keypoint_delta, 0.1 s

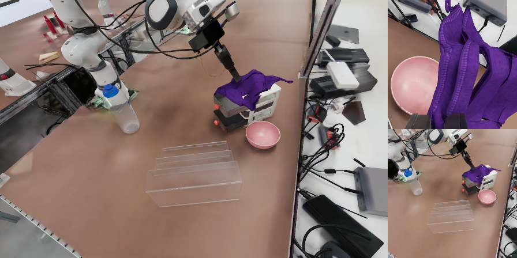R 100 336 509, 50 78 -37, -7 -39 -92, 10. Camera 638, -9 75 65, 99 12 0

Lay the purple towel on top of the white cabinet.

R502496506516493519525500538
